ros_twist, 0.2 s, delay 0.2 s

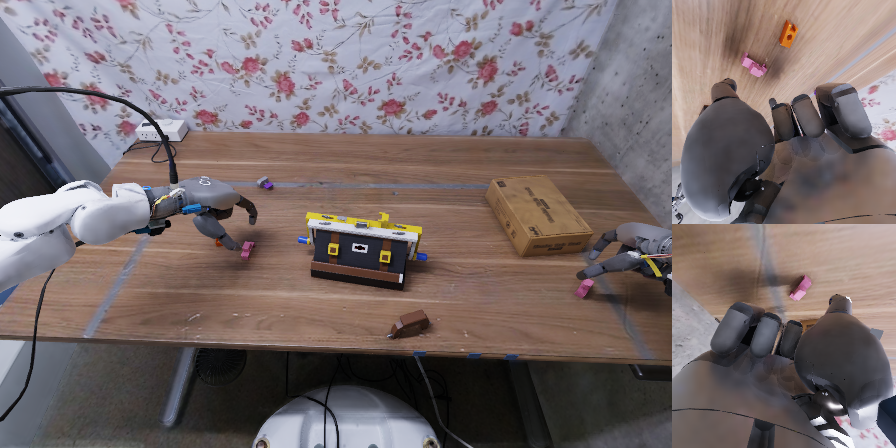R 435 -466 75, 8 19 -98, -69 72 9, 59, tips -47 -126 238, -46 -199 239, -13 -138 139, 5 -143 129, 24 -149 124. L 522 235 74, 3 -15 -99, 97 -23 7, 60, tips -64 133 227, -63 204 227, -25 148 130, -6 153 123, 13 163 111. Camera 39 18 617, 69 2 -73, 1 -100 -1

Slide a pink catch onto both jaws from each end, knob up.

right_twist: {linear: {x: -0.014, y: -0.027, z: -0.018}, angular: {x: -0.06, y: -0.04, z: 0.00}}
right_gripper: {position: 0.063}
right_thumb: {thumb_x: 0.000, thumb_y: 0.000, thumb_z: 0.000}
right_index: {index_x: 0.000, index_y: 0.000, index_z: 0.000}
right_middle: {middle_x: 0.000, middle_y: 0.000, middle_z: 0.000}
right_ring: {ring_x: 0.000, ring_y: 0.000, ring_z: 0.000}
right_little: {little_x: 0.000, little_y: 0.000, little_z: 0.000}
left_twist: {linear: {x: 0.006, y: 0.020, z: -0.018}, angular: {x: -0.05, y: 0.10, z: 0.07}}
left_gripper: {position: 0.063}
left_thumb: {thumb_x: 0.000, thumb_y: 0.000, thumb_z: 0.000}
left_index: {index_x: 0.000, index_y: 0.000, index_z: 0.000}
left_middle: {middle_x: 0.000, middle_y: 0.000, middle_z: 0.000}
left_ring: {ring_x: 0.000, ring_y: 0.000, ring_z: 0.000}
left_little: {little_x: 0.000, little_y: 0.000, little_z: 0.000}
